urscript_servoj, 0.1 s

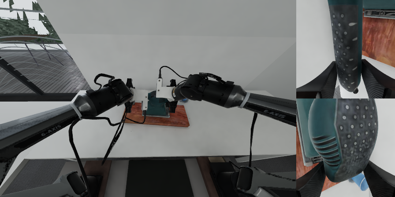R joints 43 95 -75 -23 48 -35, 352 -70 186, 56 9 -82, 83 -7 55, 61. L joints -35 86 -66 32 45 35, 362 140 191, 66 3 -75, -75 1 -66, 37. Camera 32 55 526, 68 -3 -73, -2 -100 2
servoj([0.7469, 1.6589, -1.3149, -0.4075, 0.8406, -0.6115]) # right
rq_move(86) # right
servoj([-0.6172, 1.4951, -1.1596, 0.5669, 0.7827, 0.6137]) # left
rq_move(153) # left

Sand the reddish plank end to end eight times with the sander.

servoj([0.8147, 1.7762, -1.4577, -0.4411, 0.9610, -0.5443]) # right
rq_move(188) # right
servoj([-0.4777, 1.4208, -1.0757, 0.4504, 0.7000, 0.7976]) # left
rq_move(255) # left
